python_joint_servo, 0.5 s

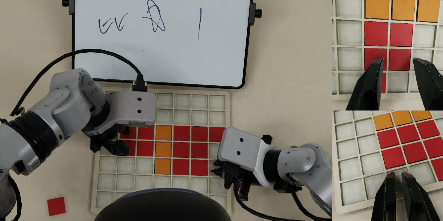R joints -25 -66 37 -13 33 24 39, 253 -102 14, 22 68 -70, 95 -30 1, 8. L joints -75 34 -70 24 -21 35 -66, 300 45 22, -13 -38 -92, -99 4 12, 33. Camera -4 7 864, 39 -3 -92, -4 -100 2
right.servo_j([-0.437, -1.145, 0.645, -0.226, 0.584, 0.420, 0.679])
right.gripper.move(0.008)
left.servo_j([-1.308, 0.595, -1.213, 0.415, -0.365, 0.619, -1.149])
left.gripper.move(0.033)

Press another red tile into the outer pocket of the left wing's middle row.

right.servo_j([-0.446, -1.143, 0.655, -0.223, 0.586, 0.440, 0.690])
left.servo_j([-1.327, 0.617, -1.206, 0.384, -0.373, 0.649, -1.179])
